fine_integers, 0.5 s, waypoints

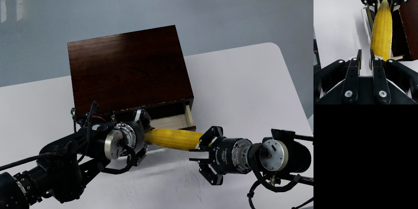R 313 -100 294, 34 47 -81, 94 -23 26, 18. L 394 -1 263, 26 -41 -87, 85 -32 41, 33. Camera 98 40 1155, 39 -8 -92, -20 -98 0
31274,-9988,29359,-21801,-18491,-8918,1833,39446,-137,26288,22092,14240,-31,3303

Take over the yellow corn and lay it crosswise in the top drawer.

32019,-5785,23488,-21181,-20189,-9083,0,41925,5245,27043,21453,16119,601,0
